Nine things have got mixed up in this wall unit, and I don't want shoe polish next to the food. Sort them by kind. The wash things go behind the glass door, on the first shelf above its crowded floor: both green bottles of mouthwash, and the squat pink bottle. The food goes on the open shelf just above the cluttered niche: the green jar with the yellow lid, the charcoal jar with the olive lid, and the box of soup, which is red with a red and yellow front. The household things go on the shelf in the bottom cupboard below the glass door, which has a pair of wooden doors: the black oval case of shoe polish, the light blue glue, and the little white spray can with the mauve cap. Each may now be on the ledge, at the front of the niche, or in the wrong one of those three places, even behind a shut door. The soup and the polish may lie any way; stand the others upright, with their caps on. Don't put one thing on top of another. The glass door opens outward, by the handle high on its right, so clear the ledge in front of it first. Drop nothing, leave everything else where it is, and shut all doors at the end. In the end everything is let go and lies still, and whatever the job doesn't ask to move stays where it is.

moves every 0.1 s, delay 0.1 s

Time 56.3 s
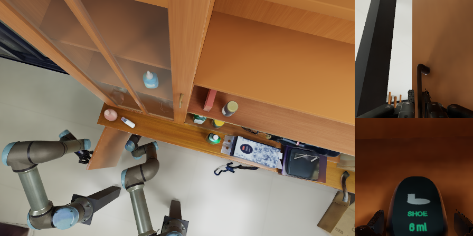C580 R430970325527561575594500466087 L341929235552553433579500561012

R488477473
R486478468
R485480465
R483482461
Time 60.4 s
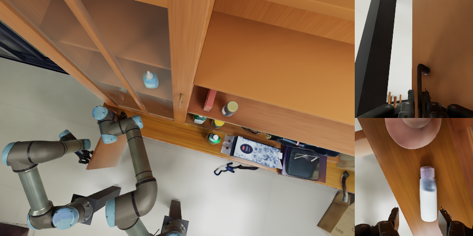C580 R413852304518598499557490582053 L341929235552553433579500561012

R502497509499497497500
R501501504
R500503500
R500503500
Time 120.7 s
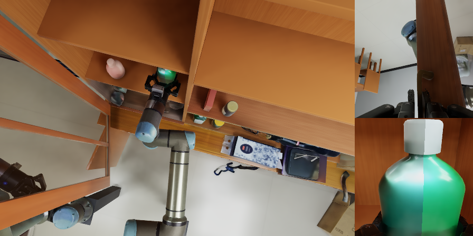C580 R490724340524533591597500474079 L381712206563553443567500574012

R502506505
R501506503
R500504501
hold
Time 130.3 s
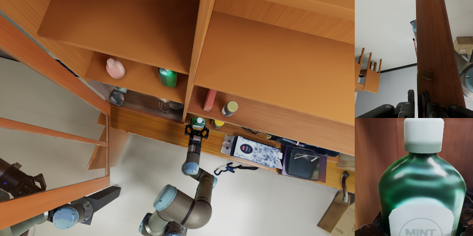C580 R531827301517530594598499483080 L381712206563553443567500574012

R465445484502498499490
R462441489
R458434496
R457434500500499500490
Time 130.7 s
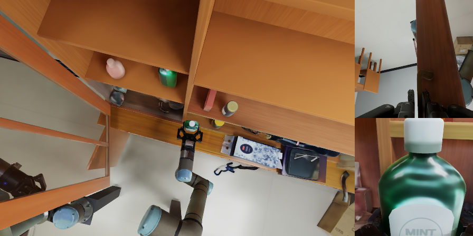C580 R517807296515529594599498484080 L381712206563553443567500574012

R457431505
R457431507499499500490
R457431509498500501490
R457431510498499501490
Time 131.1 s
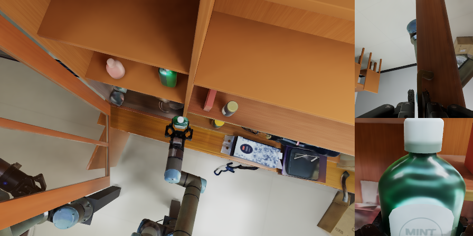C580 R501783299514531594599498486080 L381712206563553443567500574012

R458431512498499501490
R458432513498499500490
R458432515498500500490
R458433517498499500490
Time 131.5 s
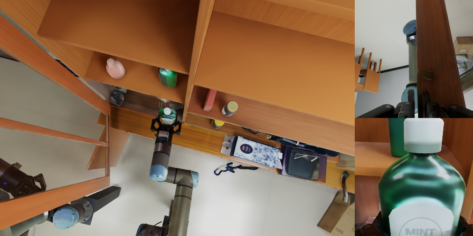C580 R488762303513534593599499487079 L381712206563553443567500574012

R459434520498499501490
R459437523
R461442527499499501490
R464448530
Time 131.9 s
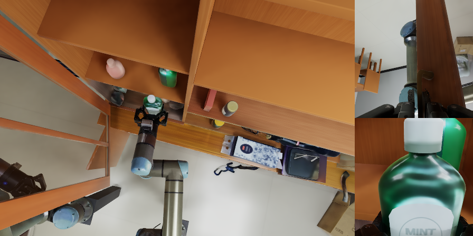C580 R470735311511536592599499488079 L381712206563553443567500574012

R470460537500498500490
R472467543502498500490
R478479548503498500490
R481486549503499500490
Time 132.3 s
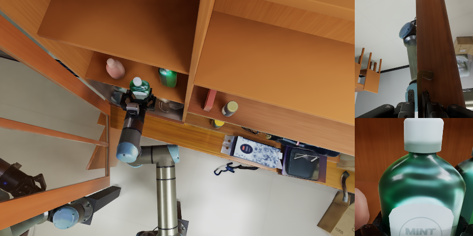C580 R461724324509535593600500491079 L381712206563553443567500574012

R490496542
R495500536502499500490
R500506526
R501506522
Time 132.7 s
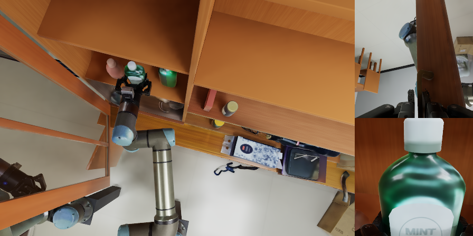C580 R456722339508533594600500492079 L381712206563553443567500574012

R502507514
R502507511
R502508506
R501509504
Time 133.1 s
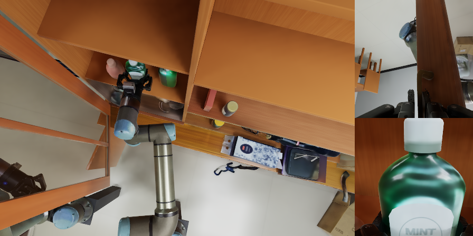C580 R457726345508533594600500492079 L381712206563553443567500574012

R501505502
R501503501
hold
hold
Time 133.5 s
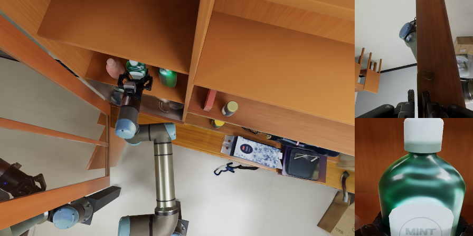C580 R457727345508533594600500492079 L381712206563553443567500574012

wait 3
R500504500
R500509500
R500511500
R500508499
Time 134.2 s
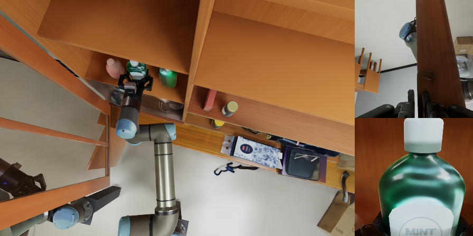C580 R457729345508533594600500492079 L381712206563553443567500574012

R500503499
hold
R500498499
R500498499
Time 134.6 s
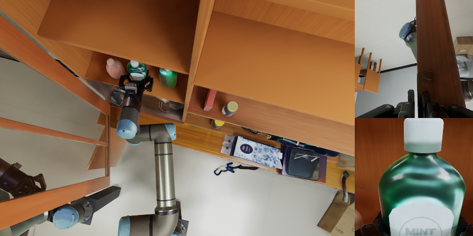C580 R457731345508533594600500492079 L381712206563553443567500574012

hold
hold
R500500500500500500514
R500500499500500500508
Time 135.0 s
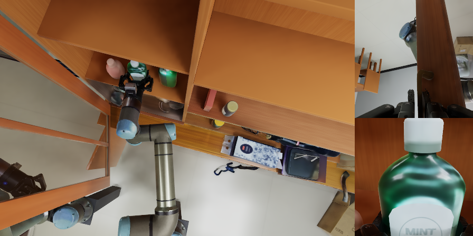C580 R457731345508533594600500492079 L381712206563553443567500574012

R500500499500500500508
hold
R499501495
R498501489
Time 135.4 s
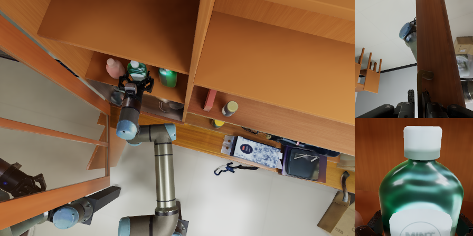C580 R457731345508532594600500492087 L381712206563553443567500574012

R497498480
R497496475
R498494474
R498493476
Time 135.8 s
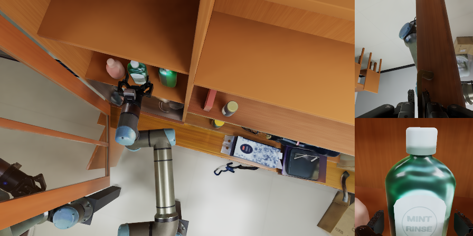C580 R456730336508533594600500492087 L381712206563553443567500574012

R497490476
R497488474
R498492482
R499497493
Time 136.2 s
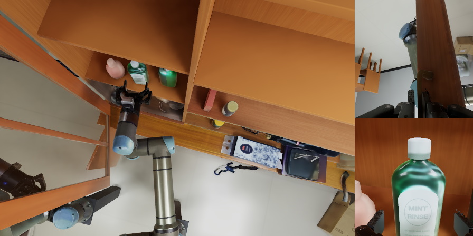C580 R456725328508532594600500492087 L381712206563553443567500574012

hold
hold
R500502501
R500502501
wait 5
R509513493499502500500
R519526486499503501500
R534540476499504501500
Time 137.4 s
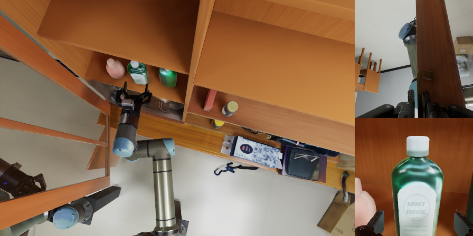C580 R457729327509533594600500491087 L381712206563553443567500574012

R539545472500504501500
R544551469500505501500
R543552470500505501500
R545552471499505501500
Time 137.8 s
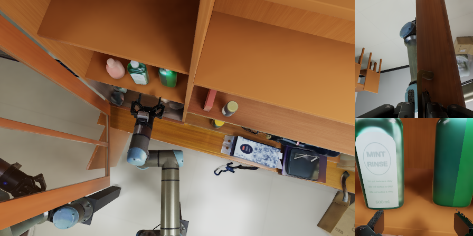C580 R474749316514534593599501484087 L381712206563553443567500574012

R545552472499505501500
R546553473499505501500
R546553474499504500500
R547553477499504500500
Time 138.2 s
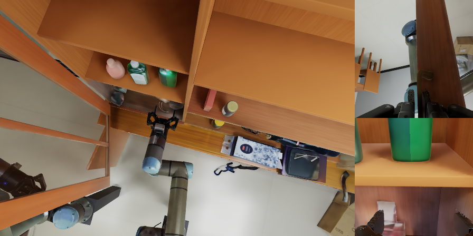C580 R490769307519536591598502478087 L381712206563553443567500574012

R548553479499503500500
R549554481499503500500
R549556481498503500500
R549555482498503500500
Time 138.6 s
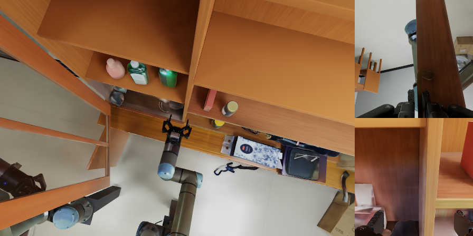C580 R508789300523538590597502475087 L381712206563553443567500574012

R550555483499503500500
R551555484499502500500
R550555484499502500500
R550555484498502500500
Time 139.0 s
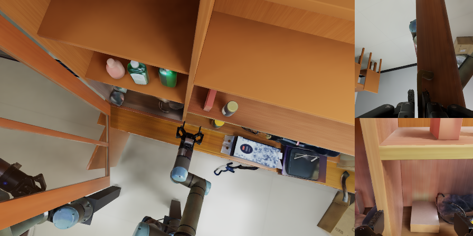C580 R527809294526539588596502472087 L381712206563553443567500574012

R550555484498503500500
R550555484498503500500
R550555484
R547552485498502499500
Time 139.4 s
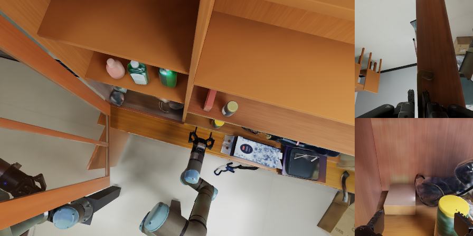C580 R545830288529541587595501468087 L381712206563553443567500574012

R543547486
R533536489499502500500
R527528492
R514514496
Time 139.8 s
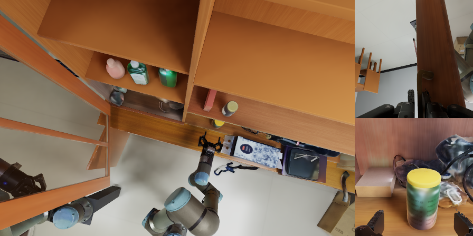C580 R558843284530542586594500467087 L381712206563553443567500574012

R506506498
hold
hold
R503502510
R506505520
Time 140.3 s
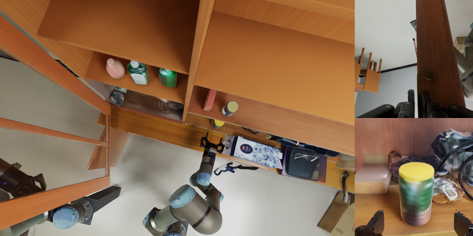C580 R560846284530542586594501466087 L381712206563553443567500574012

R511508531
R512509534
R513509536
R513508536
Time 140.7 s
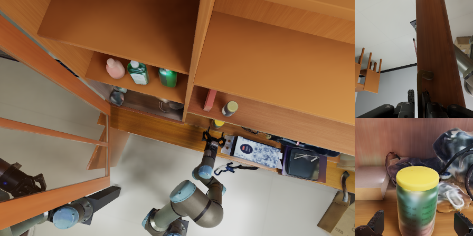C580 R564849295530542586594500466087 L381712206563553443567500574012

R512507531
R509505526
R506504517
R504503513
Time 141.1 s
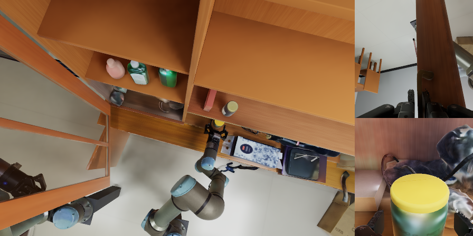C580 R568851306530542586594500466087 L381712206563553443567500574012

R503502506499500500460
R501501503499500500460
R501500501500500500460
R501498501501500499460
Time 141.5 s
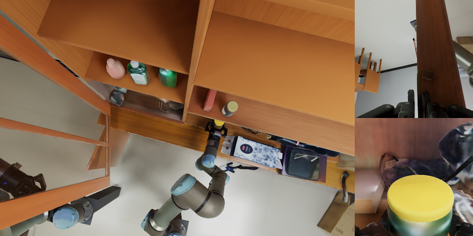C580 R568852308530543585594500466069 L381712206563553443567500574012

R500498501500500499460
R500500500500500500460
hold
hold
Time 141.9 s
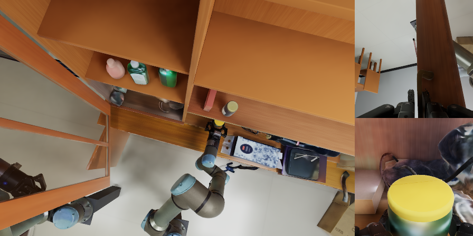C580 R569851308530542585594500466069 L381712206563553443567500574012

hold
hold
R500493500
R500486500
R499479497
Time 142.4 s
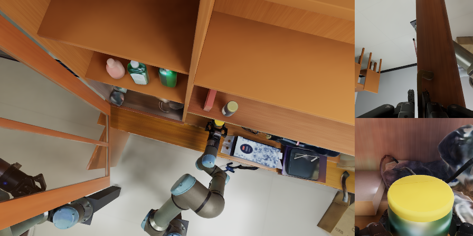C580 R569850308530542585594500466069 L381712206563553443567500574012

R497478494
R495478486
R494478481
R495470473
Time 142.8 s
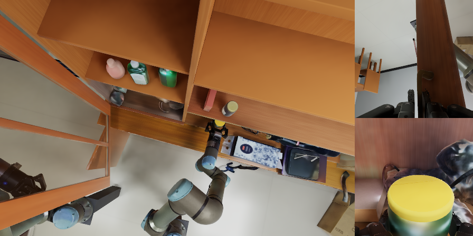C580 R567842304530542585594500466069 L381712206563553443567500574012

R497462470
R500448463500499500490
R503440460
R506432458500498500490
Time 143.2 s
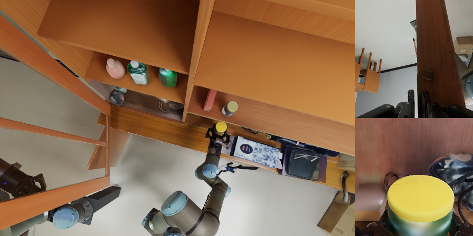C580 R567828293530543585594500467069 L381712206563553443567500574012

R508431461
R510430467500498500490
R511430473500498500490
R514430481499498500490
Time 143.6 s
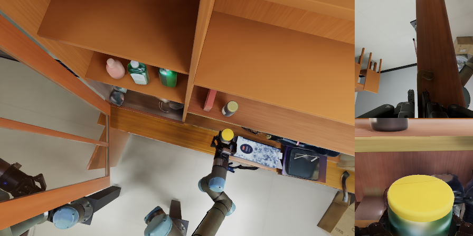C580 R571801279528543586595501469069 L381712206563553443567500574012

R516429485498498500490
R518430492
R519432496498498500490
R521440504
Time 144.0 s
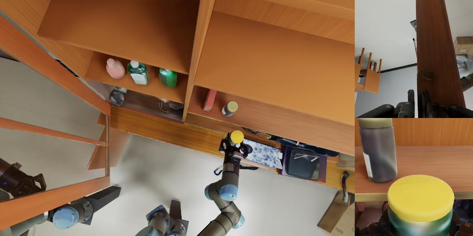C580 R577776275526545585596500471069 L381712206563553443567500574012

R521446508499498500490
R523457519
R525465526501498500490
R529477540502498500490
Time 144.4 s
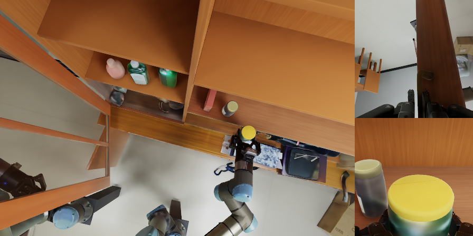C580 R584760279524546585596500473069 L381712206563553443567500574012

R531484548503498499490
R525496548503499499490
R519502541
R511507529
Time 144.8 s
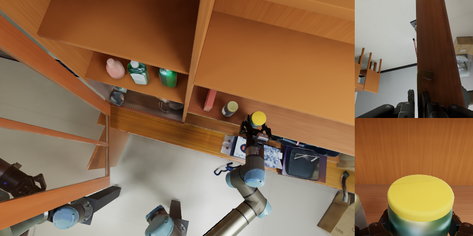C580 R595755297523543587597500475069 L381712206563553443567500574012

R508507523
R504509515
R503509512
R501509507
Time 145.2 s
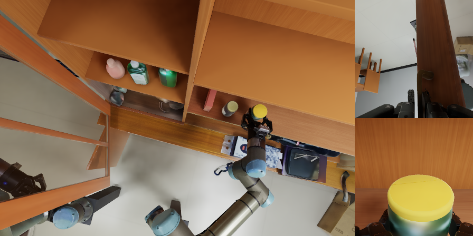C580 R597758304523543587597500475069 L381712206563553443567500574012

R501509504
R500506502
R500504501
hold
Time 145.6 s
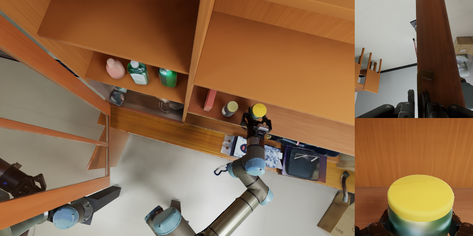C580 R597760305523543587597500475069 L381712206563553443567500574012

hold
R500506500
R500510500
R500512500
R500509500
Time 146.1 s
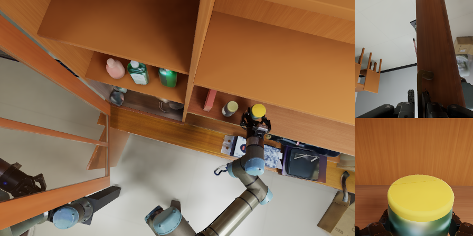C580 R597763305523543587597500475069 L381712206563553443567500574012

R500505500
R500502500
hold
hold
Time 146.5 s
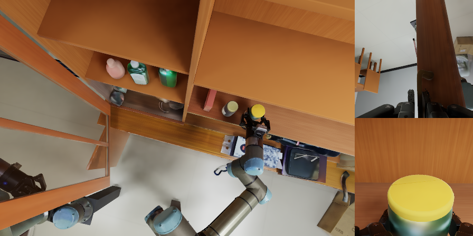C580 R597764305523543587597500475069 L381712206563553443567500574012

R500500500500500500518
R500500499500500500518
R500500499500500500518
R500500499500500500512
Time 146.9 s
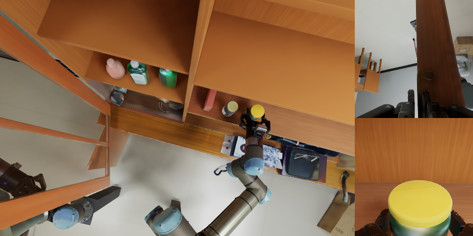C580 R597764305523543587597500475081 L381712206563553443567500574012

R497498489
R494496478
R491493467
R490491465
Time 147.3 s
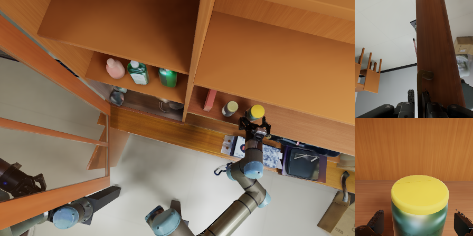C580 R596764298523543587597500475087 L381712206563553443567500574012

R489489463
R489486462
R493490476
R497495490
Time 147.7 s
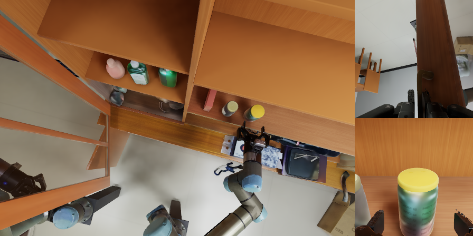C580 R593760287523543587597500474087 L381712206563553443567500574012

hold
hold
hold
L500500498500501501512
L501500497500501501512
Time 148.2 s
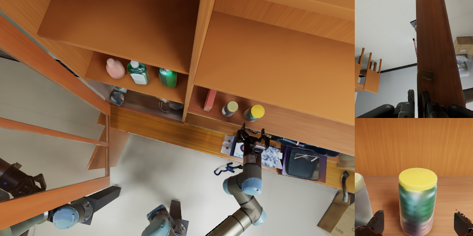C580 R592759286523543587597500475087 L381712206563553443567500574012

L502500497500501500512
L504499499
L504499500
L504499500500499500500
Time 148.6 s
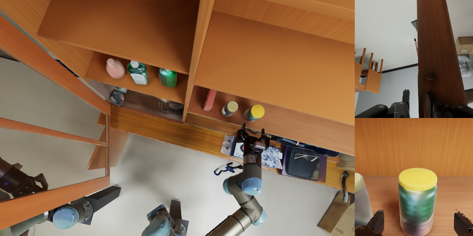C580 R592759286523543587597500474087 L382712206562553442568500573024

L504500500
L504500500
L505499500500499500500
L506499500
